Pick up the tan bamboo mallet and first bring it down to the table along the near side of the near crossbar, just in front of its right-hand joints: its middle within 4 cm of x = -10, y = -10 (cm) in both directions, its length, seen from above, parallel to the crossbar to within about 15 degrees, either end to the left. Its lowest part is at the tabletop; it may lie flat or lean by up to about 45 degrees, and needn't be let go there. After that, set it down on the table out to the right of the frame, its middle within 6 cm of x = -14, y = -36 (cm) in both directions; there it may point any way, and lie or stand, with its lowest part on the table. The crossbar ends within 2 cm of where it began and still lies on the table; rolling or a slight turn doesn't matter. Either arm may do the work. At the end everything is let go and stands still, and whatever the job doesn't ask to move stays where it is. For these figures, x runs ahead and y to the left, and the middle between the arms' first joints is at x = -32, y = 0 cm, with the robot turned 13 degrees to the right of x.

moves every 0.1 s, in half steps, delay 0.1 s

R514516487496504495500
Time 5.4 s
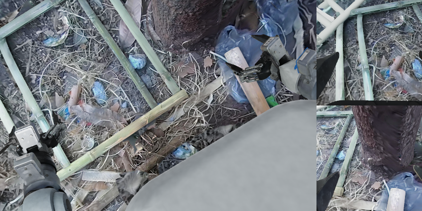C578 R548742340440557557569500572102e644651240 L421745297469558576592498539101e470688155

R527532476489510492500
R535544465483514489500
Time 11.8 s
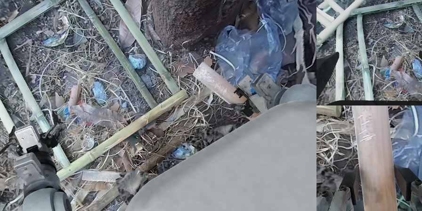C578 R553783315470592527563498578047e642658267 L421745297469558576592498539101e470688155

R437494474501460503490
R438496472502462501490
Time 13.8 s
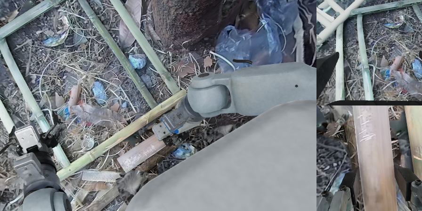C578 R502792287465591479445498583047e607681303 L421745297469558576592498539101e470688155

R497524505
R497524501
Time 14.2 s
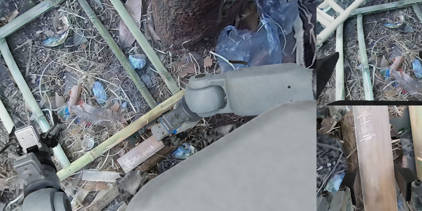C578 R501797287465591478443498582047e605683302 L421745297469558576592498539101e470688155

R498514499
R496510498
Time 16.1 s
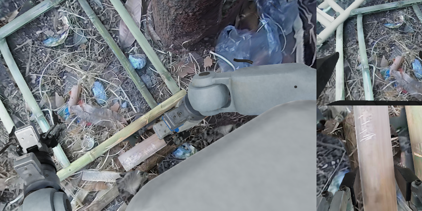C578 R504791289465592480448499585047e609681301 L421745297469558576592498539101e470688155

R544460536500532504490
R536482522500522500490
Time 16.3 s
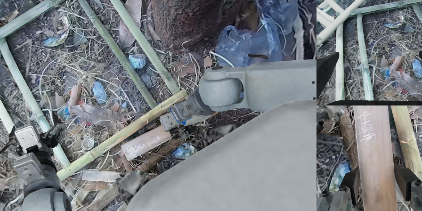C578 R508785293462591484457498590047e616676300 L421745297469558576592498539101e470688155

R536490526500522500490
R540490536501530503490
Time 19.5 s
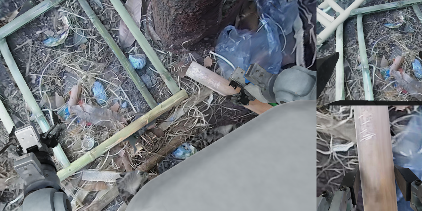C578 R553799326466591522551498586047e636665281 L421745297469558576592498539101e470688155

R495504504
R496502503
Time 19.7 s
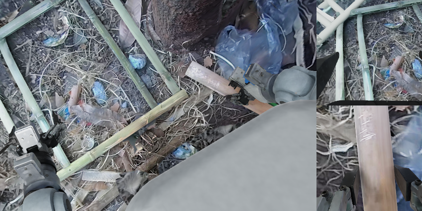C578 R553799326465591523551498586047e635666281 L421745297469558576592498539101e470688155

hold
hold
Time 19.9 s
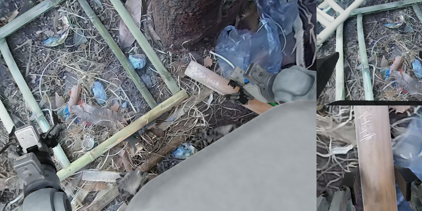C578 R553799327465591523551498586047e635666281 L421745297469558576592498539101e470688155

hold
R503502499500500500523
R503500499500500500523
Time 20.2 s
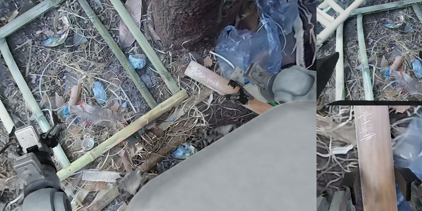C578 R553800327465591523551498586047e635666281 L421745297469558576592498539101e470688155

R501500498498500499520
R498498499500500500506
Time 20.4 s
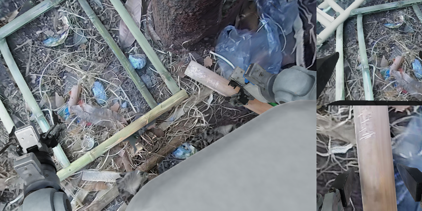C578 R553800327465591522551498586065e635666281 L421745297469558576592498539101e470688155

R496498503
hold
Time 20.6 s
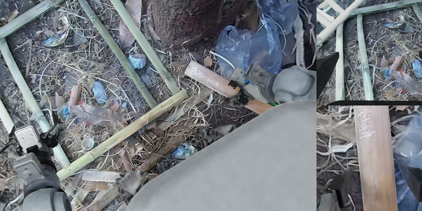C578 R553800327465591522551498586068e635666281 L421745297469558576592498539101e470688155

hold
R509476496500500500524
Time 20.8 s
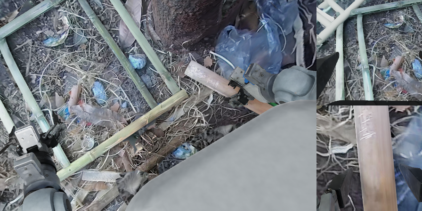C578 R553800327465591523551498586068e635666281 L421745297469558576592498539101e470688155

R517452489500500500524
R529424484500500500516
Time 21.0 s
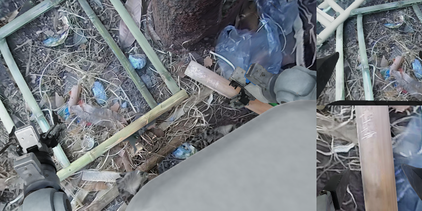C578 R554797326465591523551498586081e637663281 L421745297469558576592498539101e470688155

R533410477
R528418479
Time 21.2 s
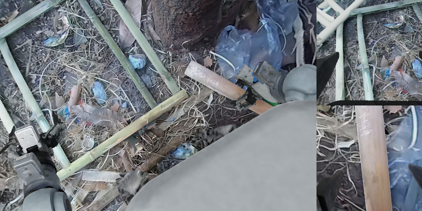C578 R558789325465591523552498586091e641655282 L421745297469558576592498539101e470688155

R521434479
R509464487
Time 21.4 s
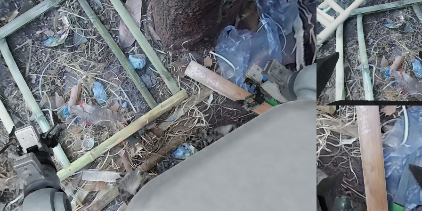C578 R560781323465591523551498586091e644646285 L421745297469558576592498539101e470688155

R503488495
hold
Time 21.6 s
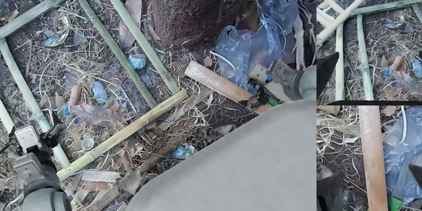C578 R561778322465591522551498586091e645642287 L421745297469558576592498539101e470688155

hold
hold
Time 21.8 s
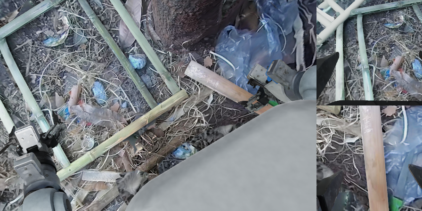C578 R561778321465591522551499586091e645641287 L421745297469558576592498539101e470688155

hold
hold
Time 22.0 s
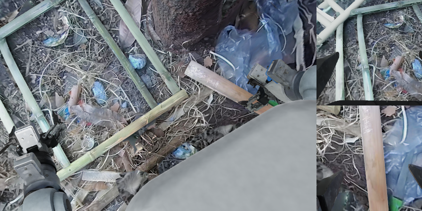C578 R561778322465591522551499586091e645641287 L421745297469558576592498539101e470688155

hold
hold
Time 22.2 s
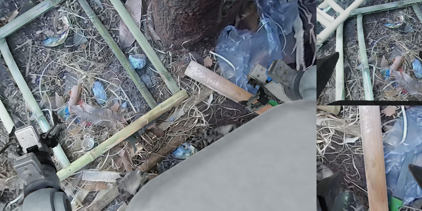C578 R561778322465591522551499586091e645641287 L421745297469558576592498539101e470688155

hold
hold
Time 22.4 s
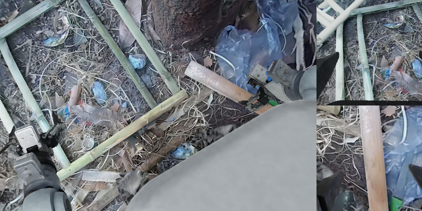C578 R561778322465591522551498586091e645641287 L421745297469558576592498539101e470688155

hold
hold
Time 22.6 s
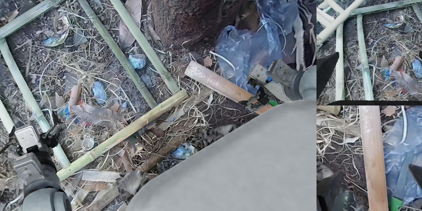C578 R561778322465591522551498586091e645641287 L421745297469558576592498539101e470688155

hold
hold
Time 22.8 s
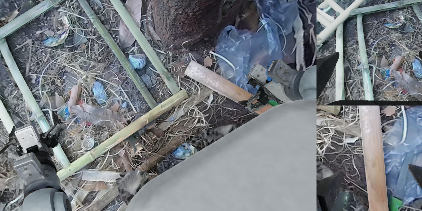C578 R561778322465591522551498586091e645641287 L421745297469558576592498539101e470688155

done
